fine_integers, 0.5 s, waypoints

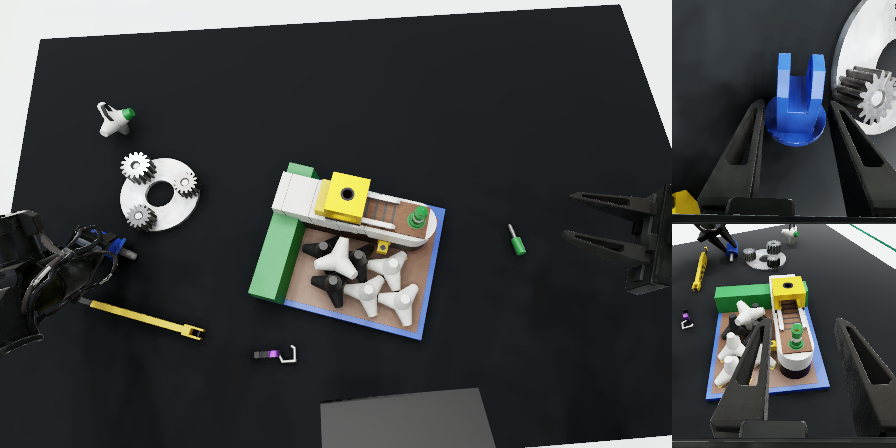R 349 -223 268, 43 90 -11, 90 -43 1, 36. L 418 399 38, 54 -5 -84, 65 -61 46, 37. Camera 230 41 677, 30 -2 -95, -7 -100 0
34872,-22302,26765,-16231,-10396,-14656,3618,41761,39925,3798,24876,11949,7029,3666

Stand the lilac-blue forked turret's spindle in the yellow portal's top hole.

34876,-22307,26748,-16233,-10407,-14653,3608,42356,39828,2764,24857,11964,6974,0
